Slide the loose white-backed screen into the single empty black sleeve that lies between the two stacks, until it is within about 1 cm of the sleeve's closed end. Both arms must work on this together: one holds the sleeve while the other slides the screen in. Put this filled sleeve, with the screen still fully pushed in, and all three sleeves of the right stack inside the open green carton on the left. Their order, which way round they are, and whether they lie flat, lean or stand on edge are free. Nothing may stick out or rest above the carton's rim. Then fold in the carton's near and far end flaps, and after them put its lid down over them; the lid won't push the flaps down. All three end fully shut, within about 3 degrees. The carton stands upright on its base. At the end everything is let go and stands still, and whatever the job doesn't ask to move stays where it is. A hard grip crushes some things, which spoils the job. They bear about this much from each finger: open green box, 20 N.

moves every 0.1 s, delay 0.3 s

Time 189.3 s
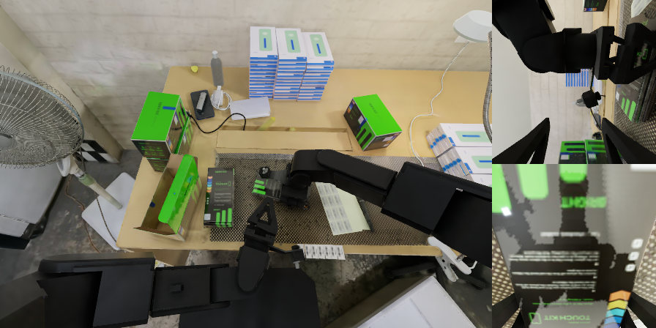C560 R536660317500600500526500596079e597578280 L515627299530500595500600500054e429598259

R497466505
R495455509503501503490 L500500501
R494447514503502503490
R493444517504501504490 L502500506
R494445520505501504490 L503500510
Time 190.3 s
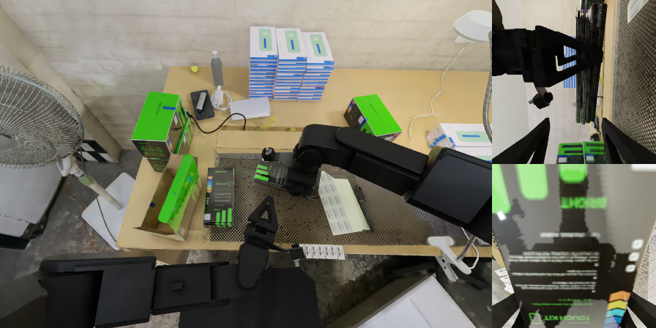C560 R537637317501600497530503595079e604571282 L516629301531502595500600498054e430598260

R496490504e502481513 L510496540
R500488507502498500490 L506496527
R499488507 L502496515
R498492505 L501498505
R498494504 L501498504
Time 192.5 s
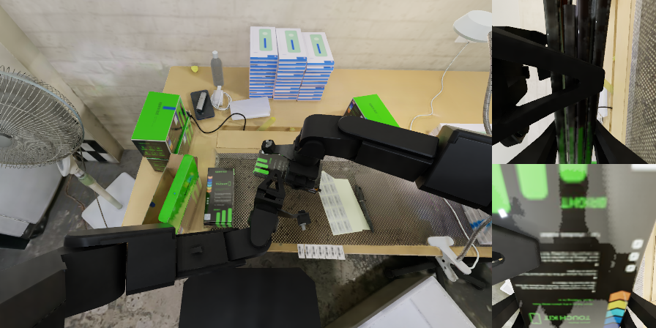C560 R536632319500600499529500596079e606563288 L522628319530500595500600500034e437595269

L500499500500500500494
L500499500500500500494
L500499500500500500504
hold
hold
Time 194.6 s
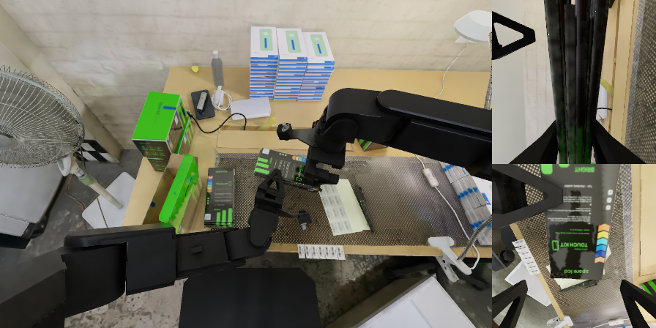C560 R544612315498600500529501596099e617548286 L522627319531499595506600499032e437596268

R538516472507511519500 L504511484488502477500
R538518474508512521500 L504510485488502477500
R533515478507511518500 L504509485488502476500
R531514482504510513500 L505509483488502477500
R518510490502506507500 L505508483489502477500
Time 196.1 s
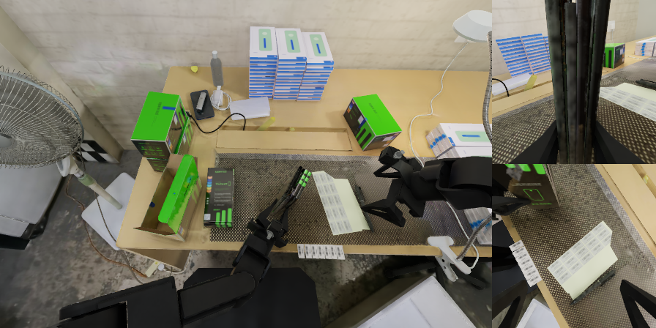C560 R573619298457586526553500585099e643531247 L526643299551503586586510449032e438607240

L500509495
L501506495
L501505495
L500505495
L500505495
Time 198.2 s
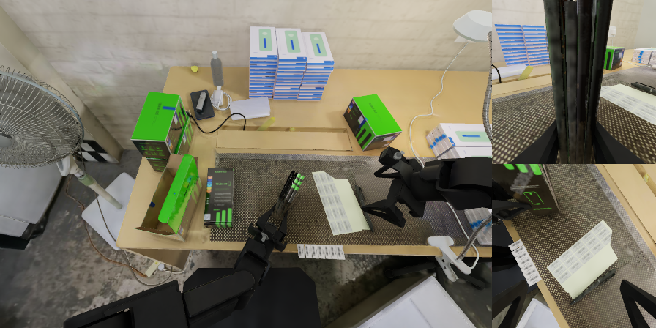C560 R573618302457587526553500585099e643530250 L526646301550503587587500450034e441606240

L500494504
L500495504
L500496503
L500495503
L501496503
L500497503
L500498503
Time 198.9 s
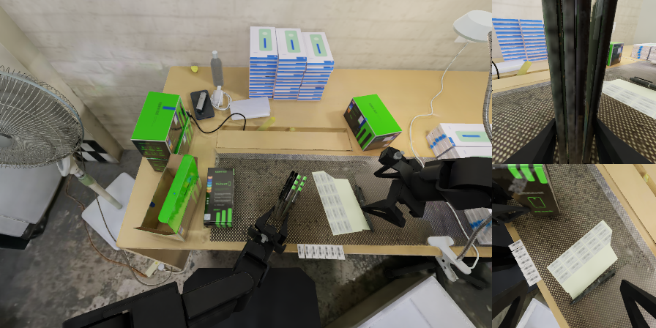C560 R573618302457587526553500585099e643530250 L526647300550504586586500449039e440606240

L500499502
L500499501
hold
hold
hold
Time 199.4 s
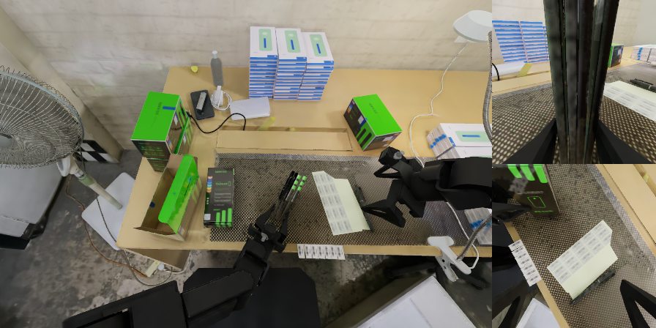C560 R573618302457587526553500585099e643530250 L526646301551504586586500449039e440606240

L500499500501499500492
L500499500500500500492
L501496499499500500484
L501490500500500500484
L497479499499500499484
L494470499498501499492
L489454498495502497492
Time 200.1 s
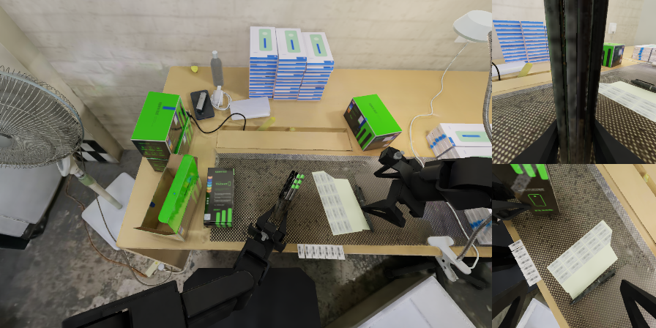C560 R573618302457587526553500585099e643530250 L526646301550505586587500450032e439606240

L487447497491502496492
L479436499488503494490
L474433500485503493490
L467430504485503493490
L463430507486502494490
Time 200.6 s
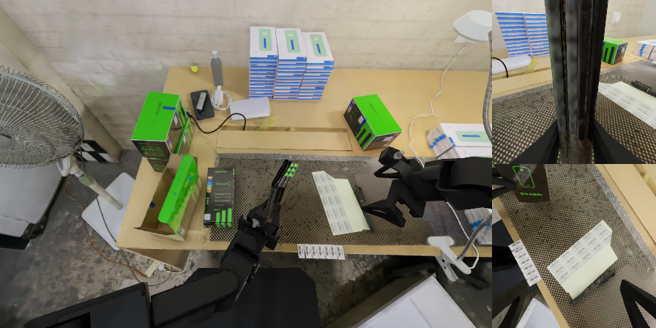C560 R573618302457587526553500585099e643530250 L519634301551521584586494449031e426602240

L459433508486502494490
L457437507485502494490
L453442507485502496490
L452445508486502496490
L450454509486502497490
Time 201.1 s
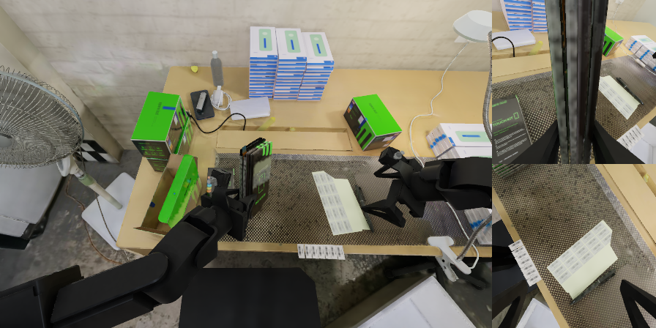C560 R573618302457587526553500585099e643530250 L501612299557548567582471451031e403589243

L448463509485502498490
L444474510483501499490
L442481512482501500490
L439489515481500501490
L437493516480499502490
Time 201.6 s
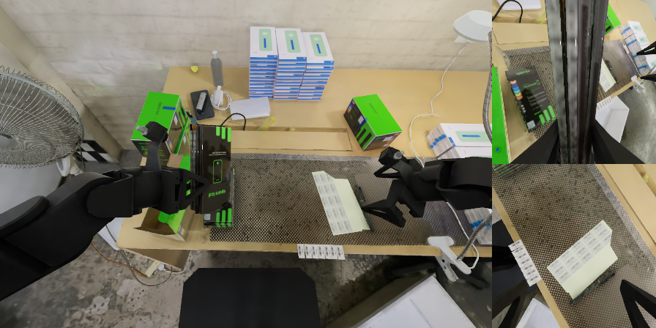C560 R573618302457587526553500585099e643530250 L477595298565566538576448462031e381566242

L458496515490498503490
L481497515500496502490
L500497506
L502497503
L502497503
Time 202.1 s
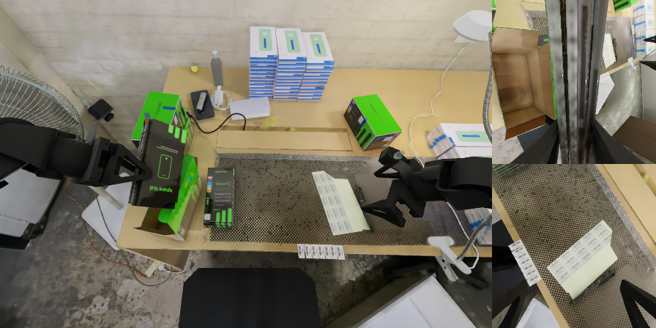C560 R573618302457587526553500585099e643530250 L454592300564575514576439478031e370545237

L502497503
L502498502
hold
hold
hold
hold
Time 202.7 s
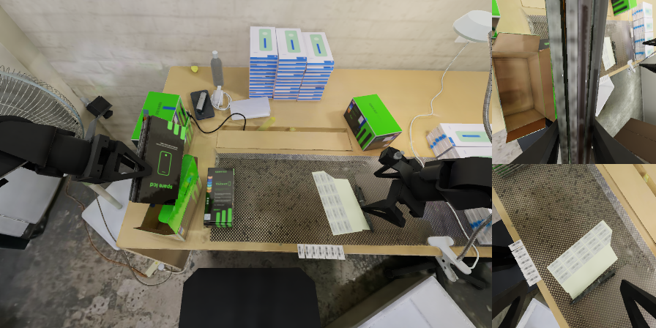C560 R573618302457587526553500585099e643530250 L454591301565575515576439477031e370545237

hold
L480501501499499509490
L459501503498497518490
L459507503500497523490
L471514500500499522490
L502529489497502515490
L516539488497503513490
L523539489495504506490
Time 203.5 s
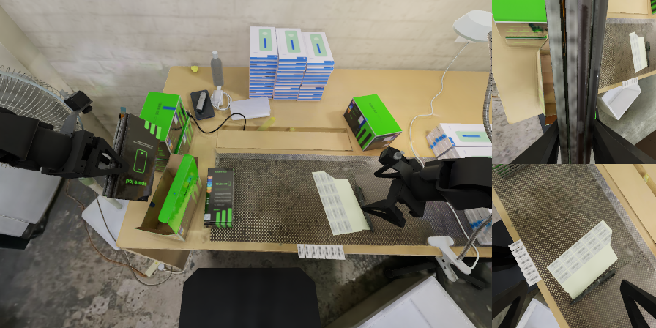C560 R573618302457587526553500585099e643530250 L440594303543588518590460483031e369541238

L519536491495504502490
L505533497496502502490
L499532499495500502490
L496528496496500502490
L496524492496500501490
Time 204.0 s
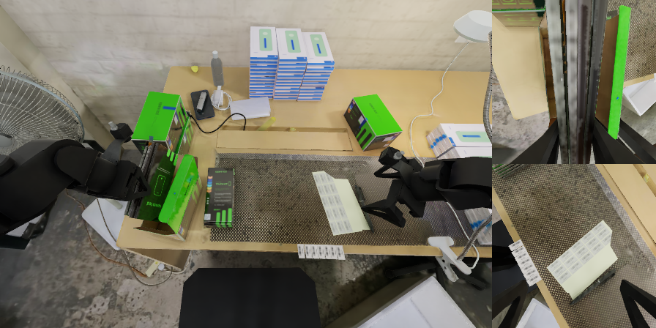C560 R573618302457587526553500585099e643530250 L446611299530595512594473480031e374552244

L493519488496500502490
L493516486496501502490
L495511489497501501490
L495507493
L496504495
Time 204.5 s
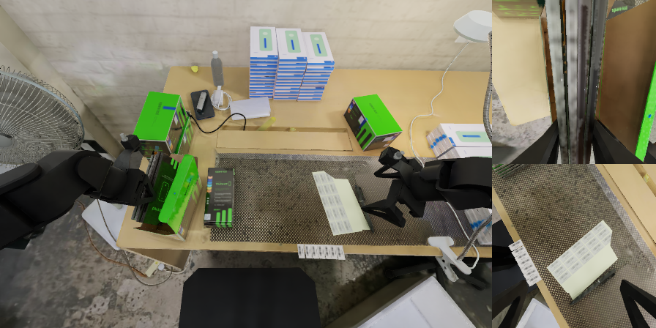C560 R573618302457587526553500585099e643530250 L445620299529595509594473480031e376556245

L496503496
L497503495
L496503495
L497503496
L496502497
L497501498
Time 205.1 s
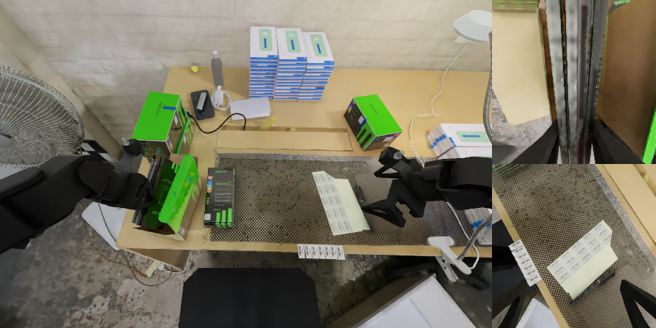C560 R573618302457587526553500585099e643530250 L445622297529595507594473480031e376556244

hold
hold
hold
hold
L501504501496501501490
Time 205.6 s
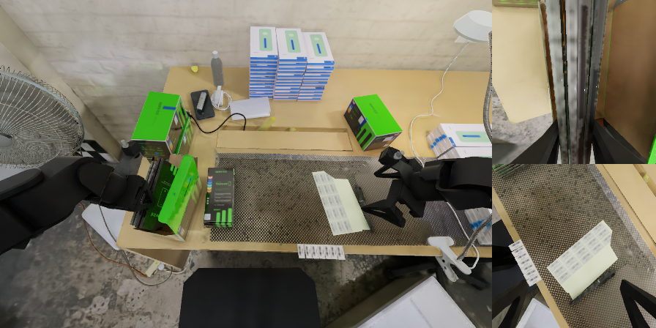C560 R573618302457587526553500585099e643530250 L444623297528596506594473480031e376556244

L501508502492502502490
L505511508493502502490
L510508515495502500490
L511512513497501500490
L510517512498500500490
L511522509
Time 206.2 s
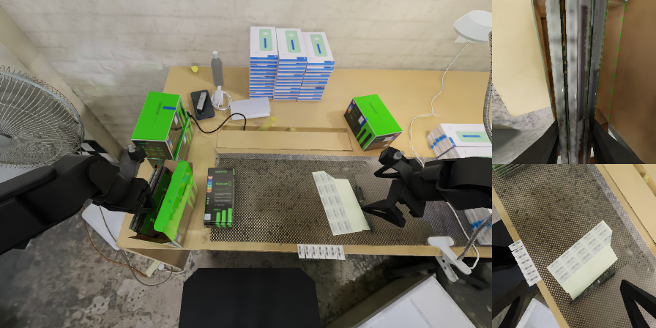C560 R573618302457587526553500585099e643530250 L443627295525597494595474481031e377558247

L512524509
L512522507
L512521503
L512517502
L513515499
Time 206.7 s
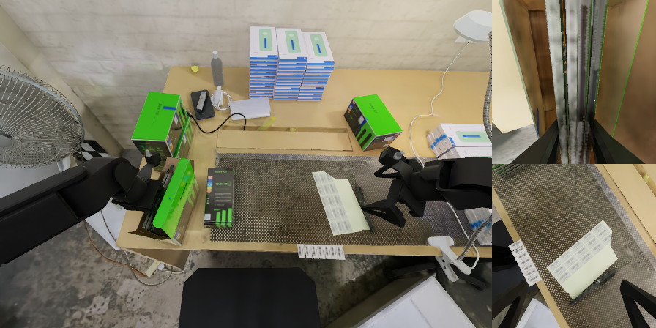C560 R573618302457587526553500585099e643530250 L446637297524597491595474481031e382565251

L510508499
L508502500
L505499502
L505499502
L505499502
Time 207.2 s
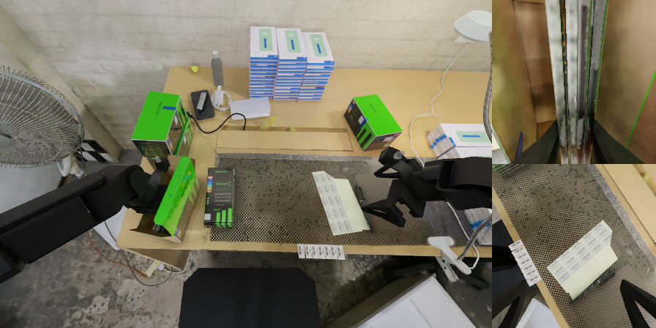C560 R573618302457587526553500585099e643530250 L449644297524597490595474481031e386569252

L505499502
L505499502
L504499502
L501499502
L500499502
hold
R475500510501495504460 L500498501500500500514
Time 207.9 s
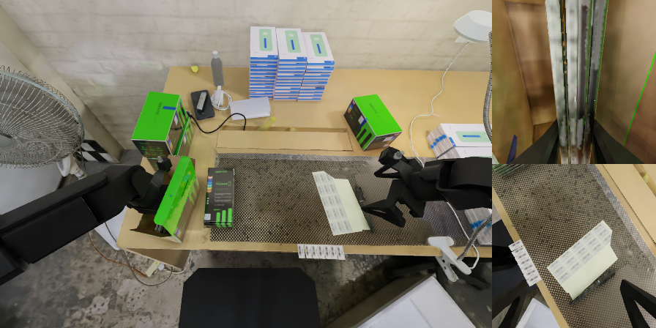C560 R573618302457587526553500585099e643530251 L451644297525596491595474481031e386570252

R450501521503490508460 L500498500500500500507
R432500531505487511460 L497493501
R433495536506488511460 L493488502
R440495538506489510460 L490479503
R440497536505489510472 L484471507
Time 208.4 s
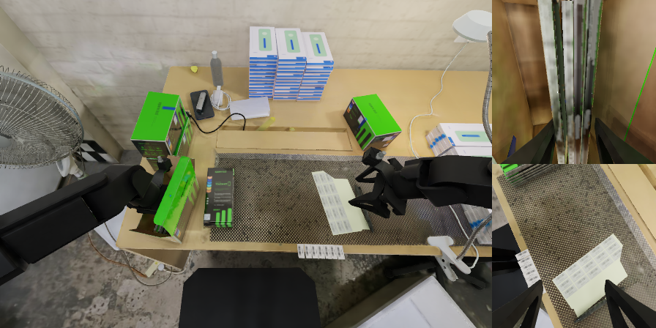C560 R561621300449583522545504589058e639538253 L450646294525596490595474481039e386571249

R440500536505490509492e462532537 L481463508502500499500
R440501535505491507500e458531535 L482458507
R438503533503493508505 L480456502503502496500
R438507528503492507505 L482455498504504492500
R440507532504493506505 L482468493508509493500e477460482
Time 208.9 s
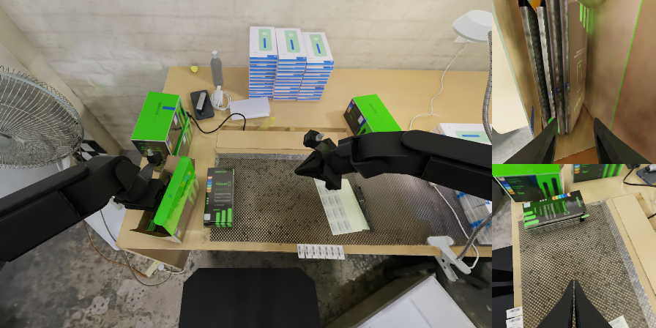C560 R529621314431571514524504597001e623555272 L446636294526596488594472480038e381565247

R440507532503493505505 L485484486511514494500e480463482
R442510529503493504505 L489496479511518495500
R443510527503493504505e438509527 L491503477511519495500
R450509521502493502500e443505522 L490504479512519495500
R454507520501495503500 L488504481512519495500
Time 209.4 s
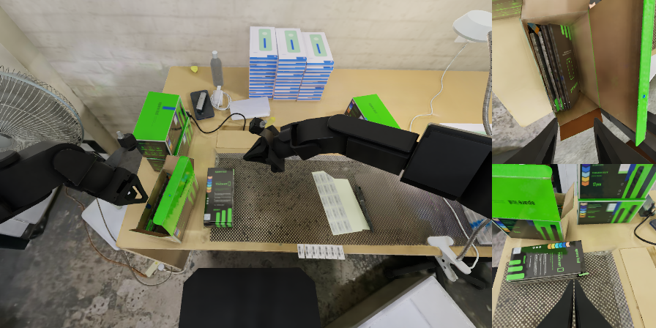C560 R497625325420559506509502600002e597566288 L440620294538592499584465459038e372549241

R460504517502495502500 L485506481511517496500
R463504516502494501500 L485506483512517497500
R471504510501494500500 L487505481512518496500
R479505511501497498500 L487504482512518495500
R491501510 L486504483512517496500
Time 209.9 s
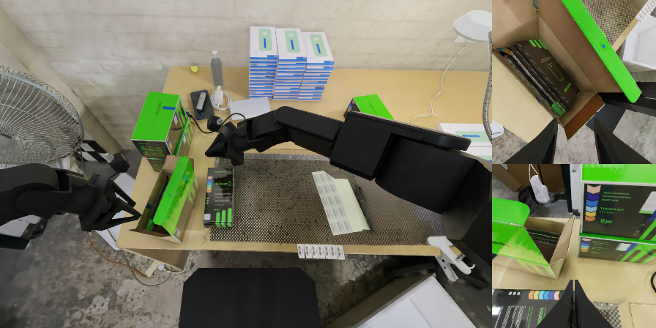C560 R471629330415552495495501600002e571569297 L439620286551586507556473422038e368540235

R499500509 L487503485512517496500
R501496506 L489502485512518495500
R501495506 L489501488513517495500
R501495505 L490500493507509498500
R501495505 L492499497
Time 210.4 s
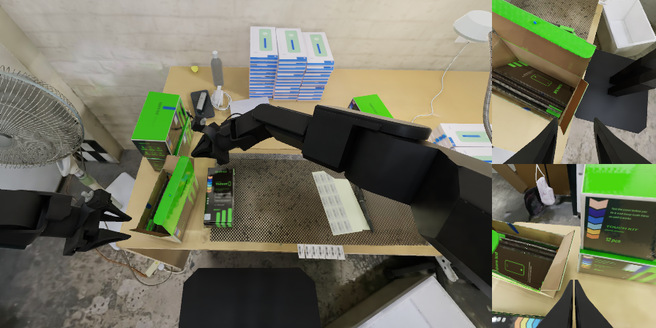C560 R463630334415552491491502600002e558566304 L438620280564577507521492403038e367534236

R501495505 L495498501
R500495504 L495499501
R499497502 L495499501
L496499500
L497499499
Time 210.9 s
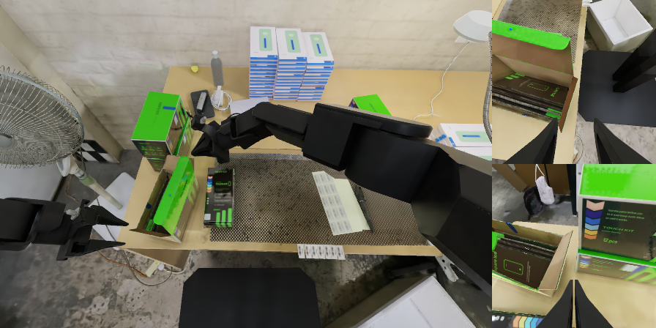C560 R464629335415552491490501600002e558565304 L436620278567574506508501400038e367533235

hold
hold
hold
hold
R496501498500496500500 L509511496500499500492
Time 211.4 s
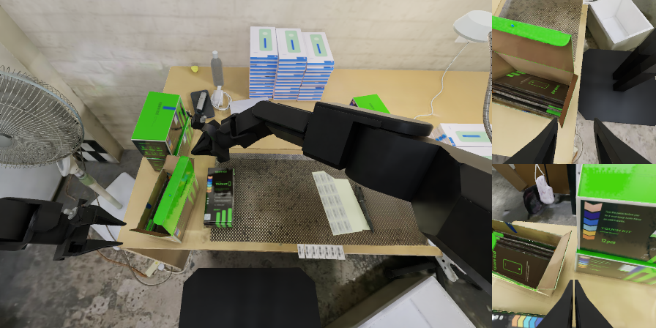C560 R464629335415553491490500600002e558564304 L435620278567574506509500400038e367532235

R492502495500493500500 L517521493500498500492
R492502498500496499500 L520519490499499498484
R492501496500496500500 L520519491498500498484
R495503494500495500500 L513519495499500500486
R496504496500496499500 L513518497500500499493
R494500493500496500500 L512514500
R496500492500497500500 L507510504
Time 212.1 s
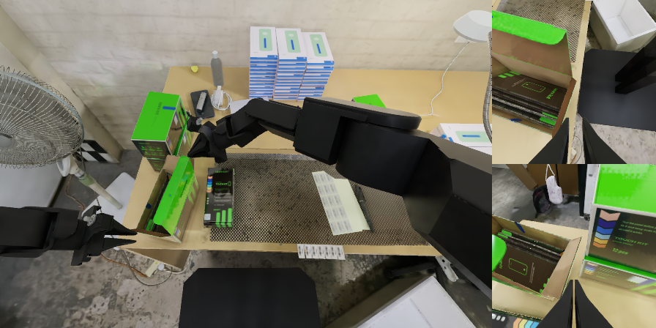C560 R461630333416552484481500598002e553562306 L440627277566575509512501401012e368539234

R496501490499497500500 L506508508
R497501491 L505503508
R496501490499497500500 L505500509
R495501488499497500500 L505499509
R494501487499496500500 L506499512
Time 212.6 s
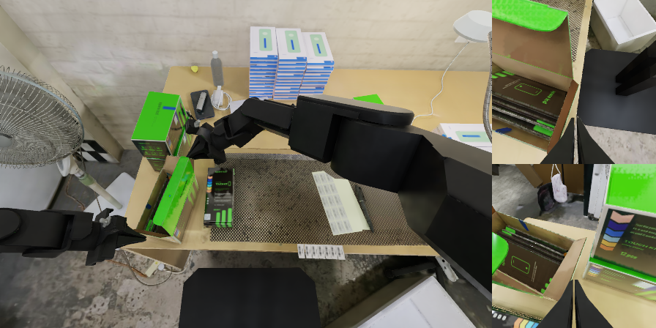C560 R460630331417553480477499597002e550561306 L442632278567574508513500401002e370545235

R493500485499496500500 L506499514
R493501485499496500500 L506498513
R493499488499497502500 L506498509
R495500491 L506498506
R495500492 L506499506
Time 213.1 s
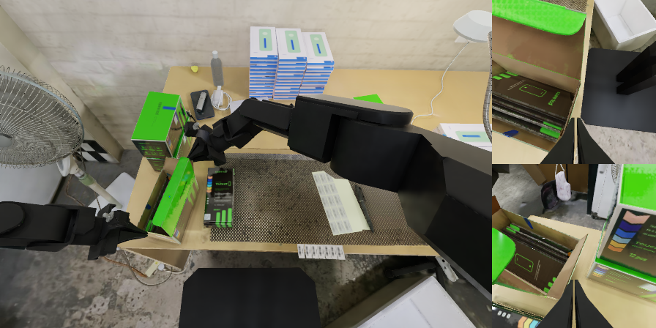C560 R460630329419554478473500596002e550561306 L442632280566575508512500401002e370546236

R495500492 L506498506
R495500492 L506498506
R496499493 L505498505
R497499496 L505499504
R498500498 L502500501
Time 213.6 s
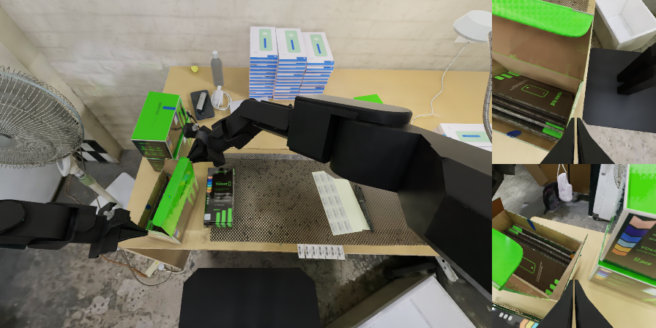C560 R460630328418553477472499596002e549561306 L442632281566575508512500401002e370546237

hold
hold
R502501500
R502501500
hold
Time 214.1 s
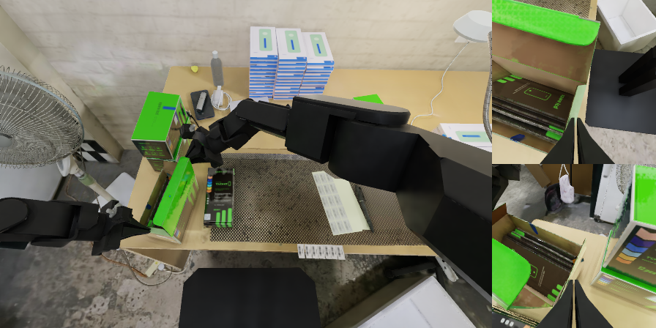C560 R458630327418552476471499596002e550561306 L444632282566574508512501401002e371548237

hold
R511499505500504500500 L502501506
R520496510500507500500 L503504512
R532490505499510500500 L503507514
R536487501499512499500 L500510510
R521486493499505502500 L497508504
R515485485500505502500 L497508502
R517481485501510499500 L497509500
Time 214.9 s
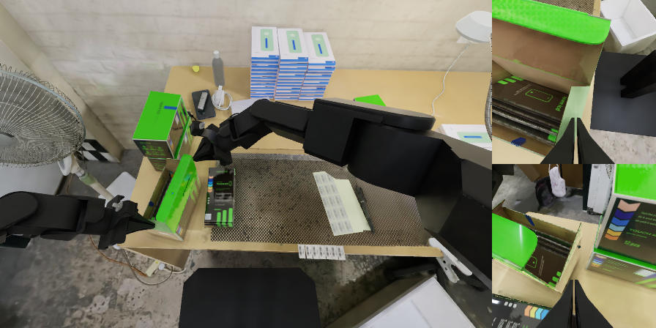C560 R467629330419557485482500598002e561563305 L445633286567573508511501401002e372550239

R518481480499506502500 L498508499
R511486475499507500500 L497508497
R498484471500512498500 L497510495
R490479461500506502500e517523473 L497510494
R487484457499503503500e509524475 L497510494
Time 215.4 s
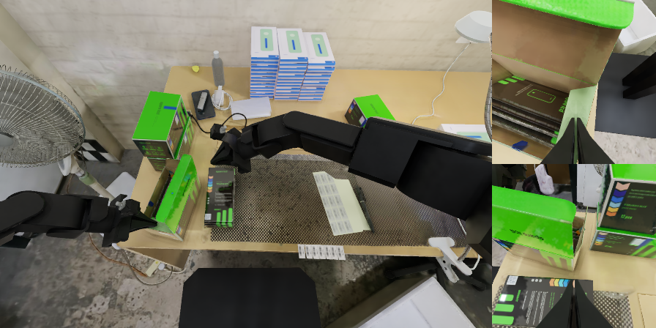C560 R479626326420560498497500600002e582569297 L446635287568573509512501401003e373552240

R491488472500507500500 L497509495
R493489472500506500500 L497509495
R493490480 L497509495
R495493484500502501500 L497509495
R497495491501503499500 L497509495
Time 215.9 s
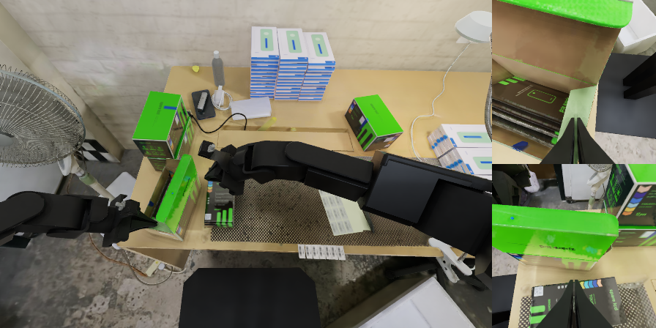C560 R476622311423563509512500599002e587578287 L446635287568572509511502401003e373552240

R494494485500502500500 L497509495
R495496487 L497509495
R495496489 L497509495
R495496491500501501500 L497509495
R494496491 L497509495
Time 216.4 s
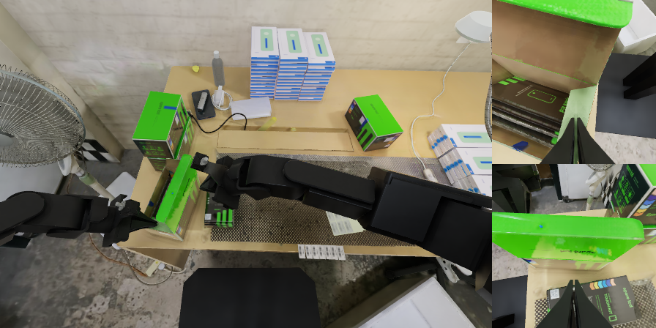C560 R474620304424564514517499599002e587582282 L446635287568572509511502401003e373552240

R494497488499500500500 L497509495
R494497490 L497509495
R495497492500500501500 L497509495
R497498494e498505495 L497509495
R498499496 L497509495
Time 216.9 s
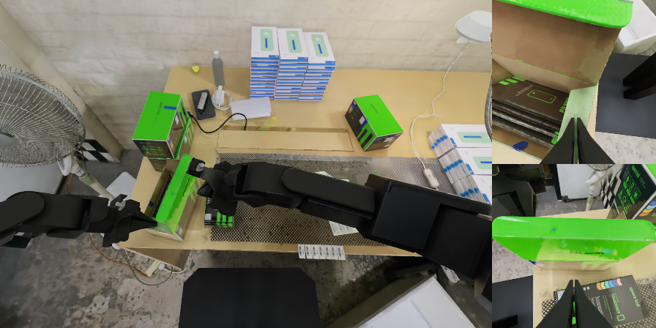C560 R473620301425564515519500598002e586584280 L446635287568572509511502401003e373552240

R498498498 L497509495
R498495501 L497509495
R498496502 L497509495
R498496501 L497509495
R499497501 L497509495
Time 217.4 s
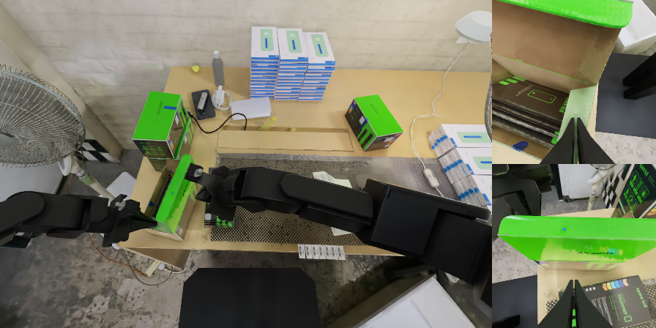C560 R472621299425565514519500598002e585586279 L446635287568572509511502401003e373552240

L497509495
L497509495
L497509495
L497509495
L497498496498499502540
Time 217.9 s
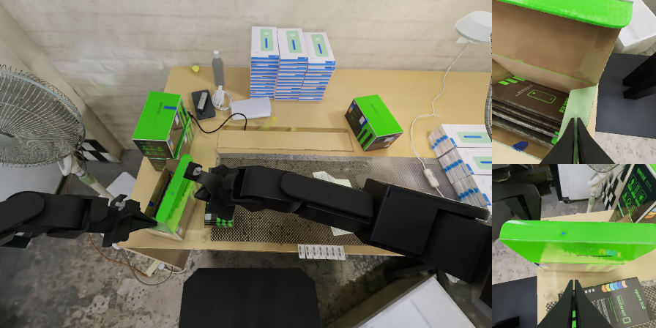C560 R472620299425564515519500598002e585586279 L446635287568572509511502401003e373552240

L497487498498499501540
L498479509499498498540
L497473527501496495534
L496473546503494493522
L494475558504491492509
L500483557504491491500
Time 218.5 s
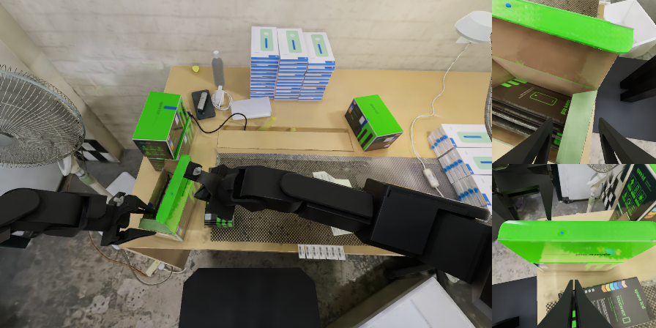C560 R472620299425564515519500598002e585586279 L447631288570571508514498401055e373551241

L505489553504492491500
L509495551503492490500
L511499550503492491500
L505501530501494495500
L499500511500497499500
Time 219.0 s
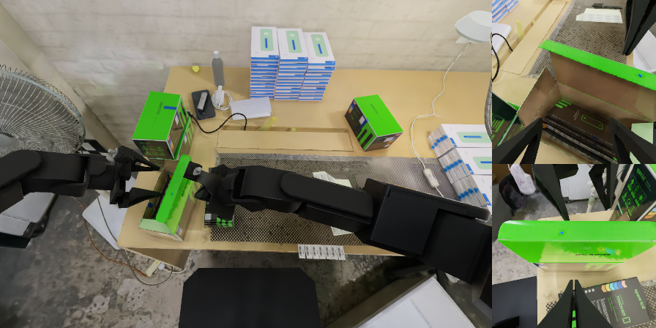C560 R472620299425564515519500598002e585586279 L448622313578559521525500403070e376555248

L493499501
L493499501
L493498501
L493498501
L494498500
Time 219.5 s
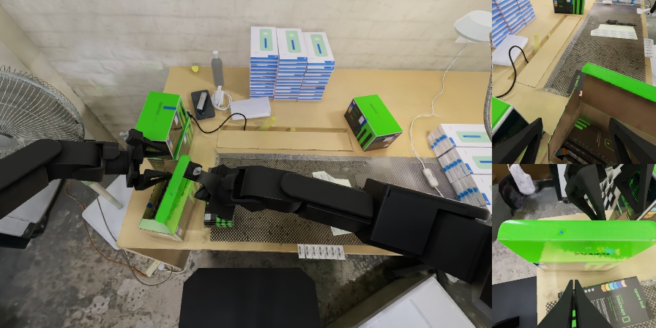C560 R472620299425564515519500598002e585586279 L453623323581553526530500405070e381561254

L496499500
hold
hold
hold
L501507499
L502514498
